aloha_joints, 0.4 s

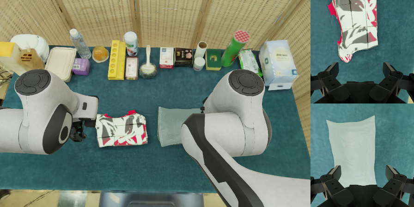R joints -1 -13 9 -151 3 137 51, 412 -194 188, 0 0 -100, -100 0 0, 85. L joints -4 -12 2 -152 1 140 43, 411 236 176, 0 0 -100, -100 0 0, 85. Camera 231 -11 852, 36 -1 -93, 2 -100 1
[-0.062, -0.217, 0.035, -2.660, 0.012, 2.446, 0.745, 1.00, -0.009, -0.231, 0.155, -2.630, 0.053, 2.399, 0.885, 1.00]

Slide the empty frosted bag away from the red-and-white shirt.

done
